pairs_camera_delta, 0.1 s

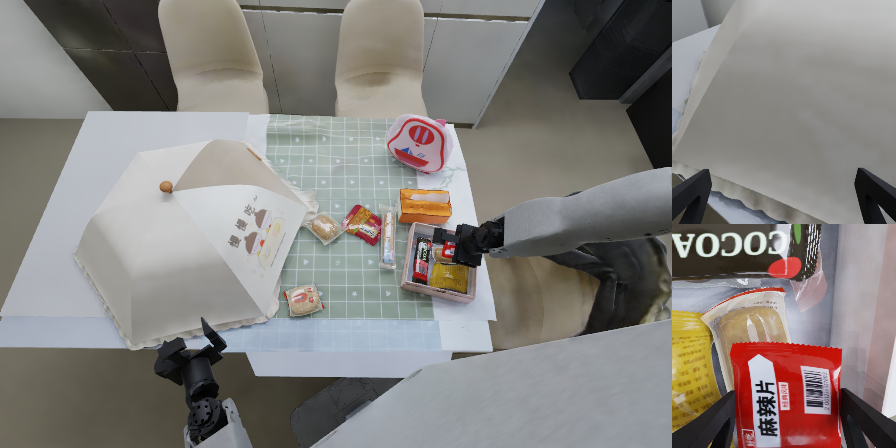R 354 72 972, -9 19 98, 24 -95 21, 62. L -345 251 761, -52 -56 65, 84 -50 24, 89. Base. Head -32 64. Camera 964, 0 -43 -90

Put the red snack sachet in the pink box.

R: position x=+0 y=+0 z=+0 rotation rx=-0.1 ry=+0.0 rz=+0.0 grip=-36 | base forward=+0 left=+0 turn_left=+0.0 | head pan=+0.1 tilt=+0.1
